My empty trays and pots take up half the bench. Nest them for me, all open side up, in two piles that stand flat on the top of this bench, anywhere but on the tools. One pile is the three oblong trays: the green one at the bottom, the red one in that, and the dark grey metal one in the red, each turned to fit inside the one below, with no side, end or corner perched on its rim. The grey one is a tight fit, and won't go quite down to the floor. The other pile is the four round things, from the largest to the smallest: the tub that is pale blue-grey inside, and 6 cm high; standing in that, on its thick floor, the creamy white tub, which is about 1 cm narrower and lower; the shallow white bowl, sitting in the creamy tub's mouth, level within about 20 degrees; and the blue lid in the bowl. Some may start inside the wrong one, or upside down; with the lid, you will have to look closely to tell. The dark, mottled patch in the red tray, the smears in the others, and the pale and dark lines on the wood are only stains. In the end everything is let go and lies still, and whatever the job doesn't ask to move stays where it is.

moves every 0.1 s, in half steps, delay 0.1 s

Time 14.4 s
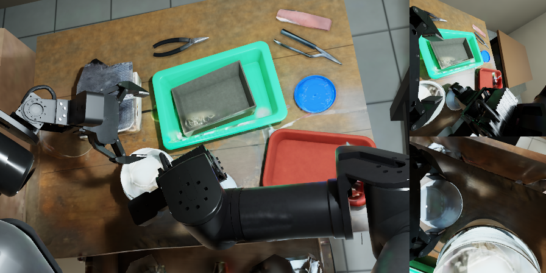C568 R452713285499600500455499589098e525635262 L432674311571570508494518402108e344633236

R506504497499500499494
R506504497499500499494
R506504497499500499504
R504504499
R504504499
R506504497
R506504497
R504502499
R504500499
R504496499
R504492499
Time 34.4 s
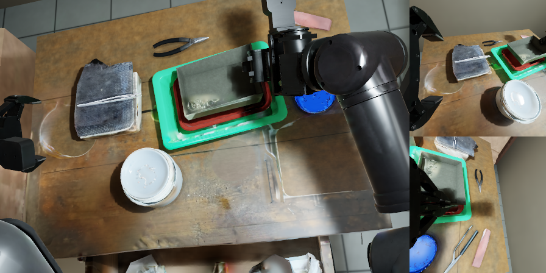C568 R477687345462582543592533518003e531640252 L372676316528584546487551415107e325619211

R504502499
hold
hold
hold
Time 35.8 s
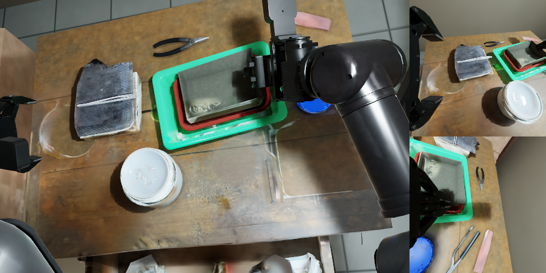C568 R477693345461581544592534520003e532639251 L370676316528584546488551415107e325618210

R503510500500500500514
R500506500500500500514
R500504500499500499511
hold
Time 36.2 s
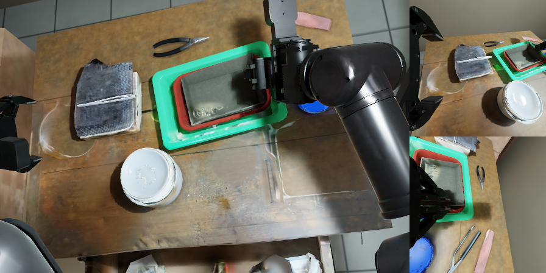C568 R477695345461581544592534519014e532640250 L370676316528584546488551415107e325618210

hold
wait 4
R509472489
R518446481
R543464485502480490540
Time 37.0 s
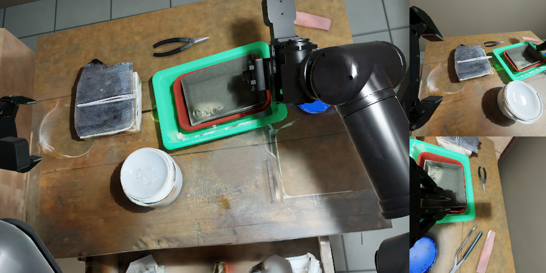C568 R477692343461582542592534520016e534639251 L370676316528584546488551415107e325618210

R559500484501460477540
R568514488500454470540
R563518485500452470540
R566520485500450470538
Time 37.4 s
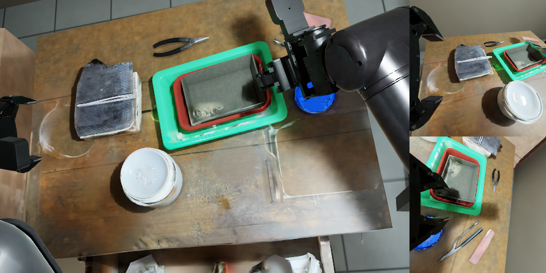C568 R488691339462587532587521545064e543629255 L370676316528584546488551415107e325618210

R564520484500450470525
R563518485500452470511
R559518484500452470500
R549514488501462477500
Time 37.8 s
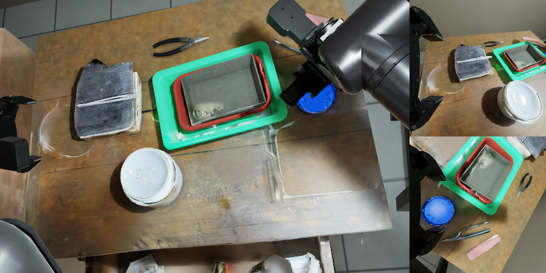C568 R500696336472594519568506573096e551617260 L370676316528584546488551415107e325618210

R537512490501470483500
R521506494500484492500
R506500497
hold
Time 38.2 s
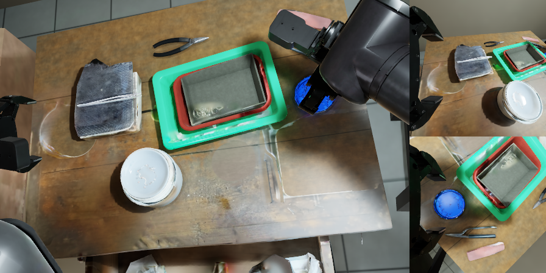C568 R507698334478597515555500583096e554612262 L370676316528584546488551415107e325618210

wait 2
R497516503
R494534505
R491546503
R491548503
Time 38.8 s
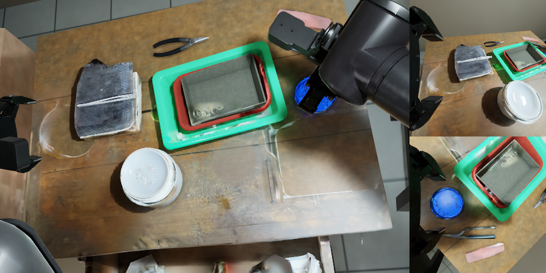C568 R506701335478596515555499584096e552613262 L370676316528584546488551415107e325618210

R493538501
R494530500
R497522500
R497518500
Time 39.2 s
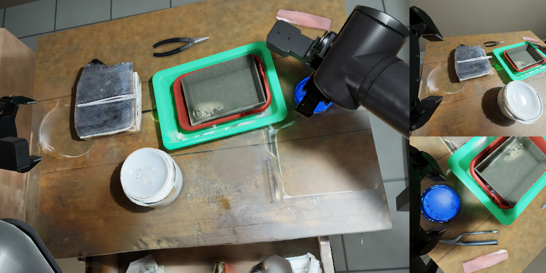C568 R504708336478596515555500584096e549616263 L370676316528584546488551415107e325618210

R500510500
R500506500
R500504500499500499460
R499504499499500499460
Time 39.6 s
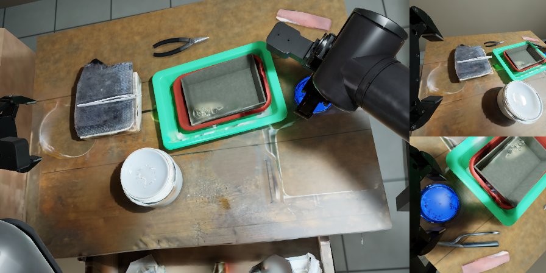C568 R504709336478596515555500584091e548617263 L370676316528584546488551415107e325618210

R499502499500500500460
R500504497500500500460
R500502500500500500460
R501502499500500500460
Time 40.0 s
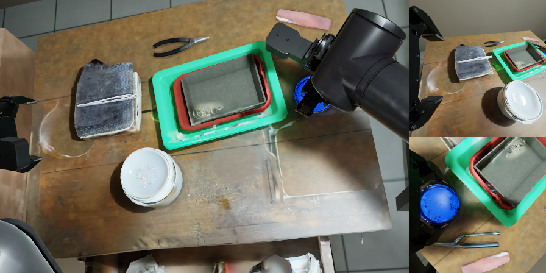C568 R504709336478597515555500584081e548617263 L370676316528584546488551415107e325618210

R497470497
R493440495500498500490
R461412490503484500490
R433404475503472500490
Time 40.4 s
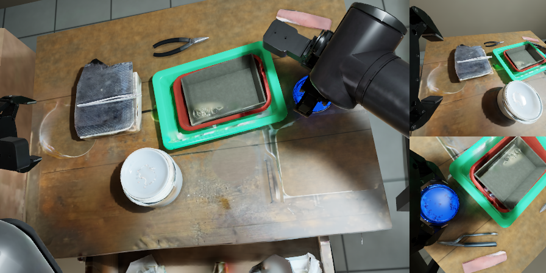C568 R502703334478597513553500585081e550614264 L370676316528584546488551415107e325618210

R404430458501460501490
R394460451503456500490
R386478442500454500490e472506523
R382482440500452500490e462510527
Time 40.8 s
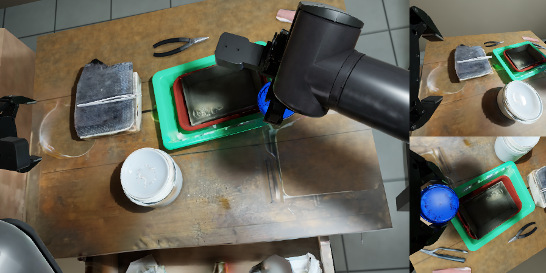C568 R484691325475597507528500596081e549610267 L370676316528584546488551415107e325618210

R382484440501452501490
R383484439501452501490
R386484442501452499490
R383484442501452499490
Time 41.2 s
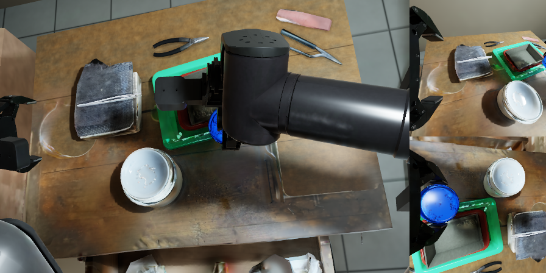C568 R460688312474597498494500600081e540611274 L370676316528584546488551415107e325618210

R385482443501452501490
R386482442501452501490
R390488446501456499490e414500531
R392492448501456499490e408504525
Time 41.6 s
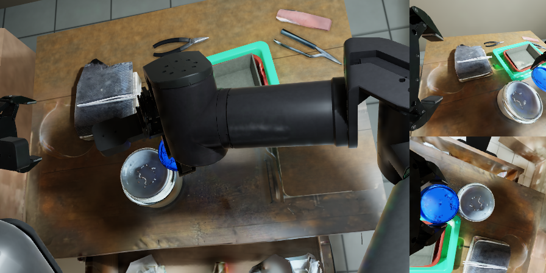C568 R436685300476597490461500592081e525610282 L370676316528584546488551415107e325618210

R414504457500464500490
R436512469500474500490
R469510488501488499490
R492502497
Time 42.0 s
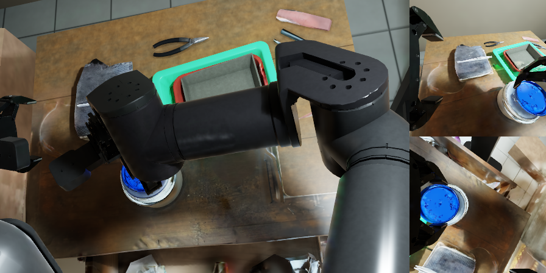C568 R420686292479596484441500581081e511611285 L370676316528584546488551415107e325618210

R501498504
R501498504
R501498504
R501498504
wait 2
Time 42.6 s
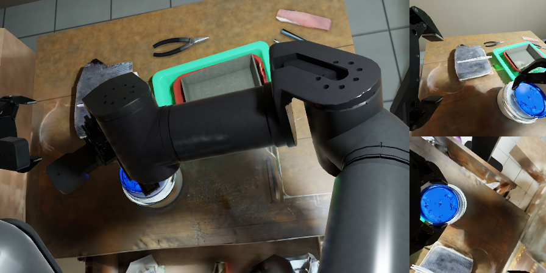C568 R420686292479597485440500580081e510611285 L370676316528584546488551415107e325618210

hold
R501510501
R503518500
R501520499
R500516497
R499510499500500500516
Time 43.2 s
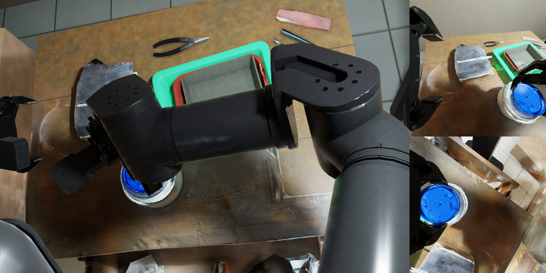C568 R420689292480597485441500581081e510612284 L370676316528584546488551415107e325618210

R497504497500500500516
R497502497501500501513
R497502497501500501505
R499502496
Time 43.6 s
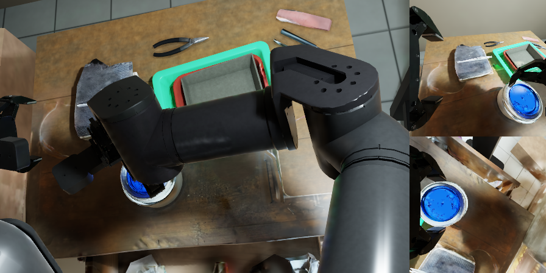C568 R420690292479597486441499581095e510612284 L370676316528584546488551415107e325618210

hold
hold
hold
R506480503499500501512
R511460506499500501512
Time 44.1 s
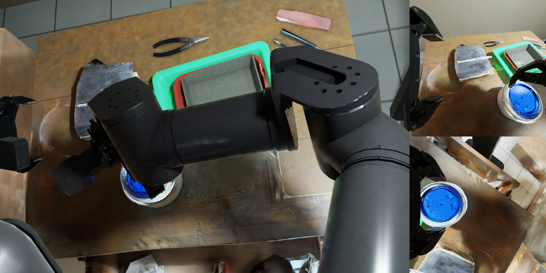C568 R420690292479597485441500580097e510612284 L370676316528584546488551415107e325618210

R522436518500500500509
R532424522
R530432527
R526444522
